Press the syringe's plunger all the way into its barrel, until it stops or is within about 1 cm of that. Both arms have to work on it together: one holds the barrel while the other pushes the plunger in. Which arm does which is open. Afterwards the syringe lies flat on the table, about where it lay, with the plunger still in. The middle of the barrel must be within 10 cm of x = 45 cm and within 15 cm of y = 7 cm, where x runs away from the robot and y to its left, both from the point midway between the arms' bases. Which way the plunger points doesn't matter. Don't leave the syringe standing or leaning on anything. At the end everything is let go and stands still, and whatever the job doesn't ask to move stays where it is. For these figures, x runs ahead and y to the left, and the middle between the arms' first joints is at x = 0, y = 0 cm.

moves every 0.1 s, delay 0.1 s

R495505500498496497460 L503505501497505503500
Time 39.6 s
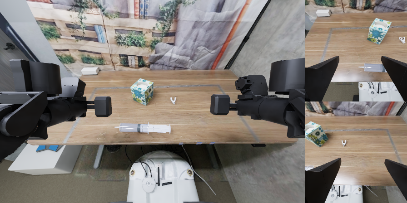C547 R571572319498566575600503500086 L447572319500566575600501500087

R490510501496491493460 L506510502494510507500
R484517502493485490460 L510518504490516511500
R481521502491481488460 L513521505488521512500
R477524502491477486471 L515526506486526513500
R475527502491474485484 L516527507486529513500
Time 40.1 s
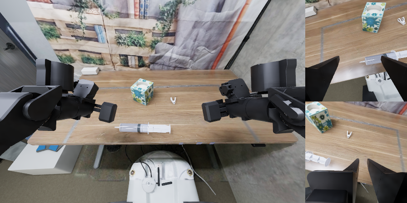C547 R564579319492574566597490523008 L451579321506577563596513474086

R474528502491472487500 L517529506486530511500
R475528502491472488500 L517529505487531510500
R475529502492472490500 L517529505488532507500
R475529502493471491500 L516529505489532506500
R477529501494471492500 L516529504490532503500
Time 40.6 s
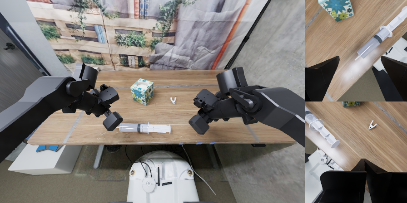C547 R551594320480586547571480567000 L459594323520591535565515425086

R478530501494471493500 L516530503491532501500
R479531502495471495500 L517529502492532499500
R479531502496471497500 L516529502493531498500
R483529501497474498500 L514526501494527496500
R487525501498477499500 L511522501495523495500
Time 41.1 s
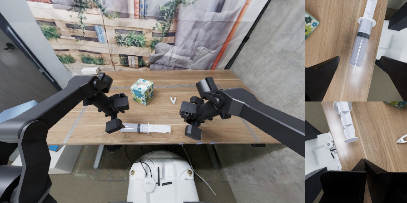C547 R540610320469592525528483595000 L467609324534594506516501401086

R492519500498484500500 L508516500497516496500
R494514500499488501500 L506512500498512497500
R497506501500494501500 L504506500499506498500
R499501501
hold
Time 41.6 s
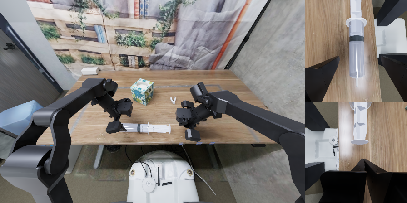C547 R537617320464592515506486599000 L470616323539592493493495400086

hold
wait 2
R498505501 L503506501
R496512501 L506513502
R494519501 L510521503501499500500
R491522501 L512526503
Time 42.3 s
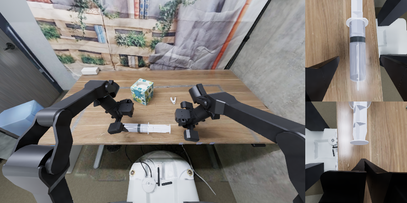C547 R536620320463592516506486599000 L472619324539592494493496400086

R489520501 L512525502500499500493
R489517500 L510523501500499500493
R490511501 L507516501500499500493
R492506501 L505513500
R495503500 L503507500500499500460
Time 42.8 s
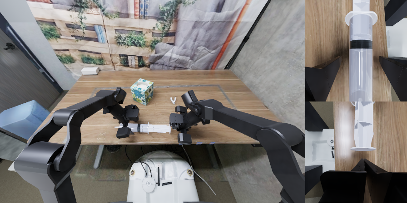C547 R531628321464592515506486599000 L476630324539592495495496400078

R497501500 L501504500500499500460
L501501500500500500460
L501500500500500500460
L500500500500500500460
L500500500500500500460
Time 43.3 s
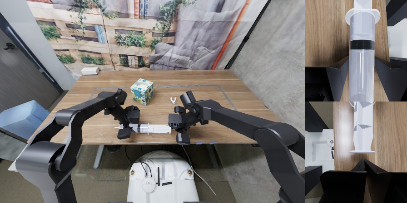C547 R530628321464592516506486599000 L477632324539592495496496400043

L500500500500500500460
R494500499
R488501499
R477501500
R471501501
R468500502
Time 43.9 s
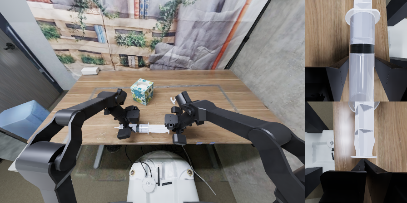C547 R526629321464592515506486599000 L477632324539592495496496400043

R468501501
R468501502
R468501502
R472501502
R476501502
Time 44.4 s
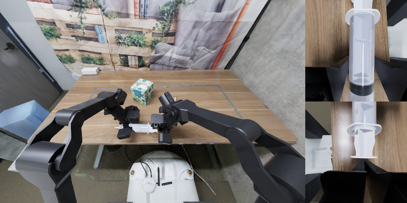C547 R509630322465592516506486599000 L477632324539592495496496400043

R482500501
R486500501
R493500500
R497499500
R497500500
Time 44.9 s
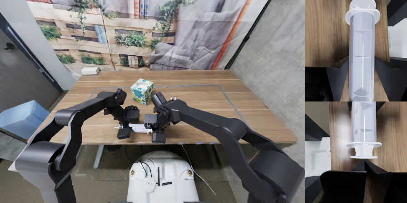C547 R503630322466593516507486599000 L477632324539592495497496400043

R497500500
R498500499
hold
R498500499
R498500499
R505499499 L501499500500500500540
R513498498 L501499500500500500540
R521493497500500500540 L501499500501500500540
R527487497501500500540 L499499500500500500520
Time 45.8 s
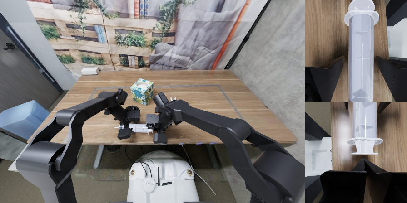C547 R506630322465592515506486599004 L477632324539592495496496400076

R528480496500499500540 L494490500
R526475495500499500540 L490479501
R523470494500499500538 L482466500
R520467494501500500527 L477457499501501500500
R516469495501500500506 L471455496
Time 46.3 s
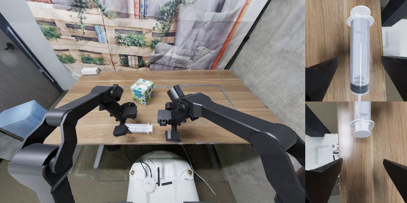C547 R519618319465592515506486599084 L473622324539592495496496400086

R513470495 L469456494
R509477496 L474467493
R506482497 L480476494500501500500
R503491499 L489489497
R501497499 L495496499
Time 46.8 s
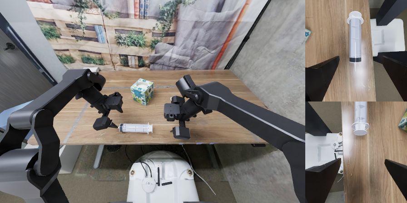C547 R524606318465592516506485599086 L461605322540591494494496400086

hold
hold
hold
hold
hold
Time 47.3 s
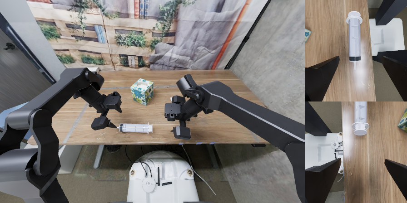C547 R524606317465592516506485599086 L460605322540591494494496400086

hold
hold
hold
hold
hold
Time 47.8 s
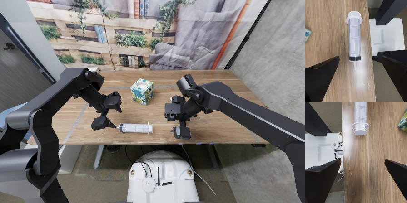C547 R524606317465592516506485599086 L460605322540592494494496400086

hold
hold
hold
hold
hold
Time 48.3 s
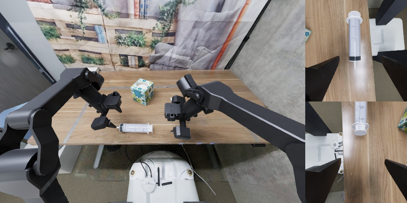C547 R524606317465592516506485599086 L460605322540592494494496400086

done
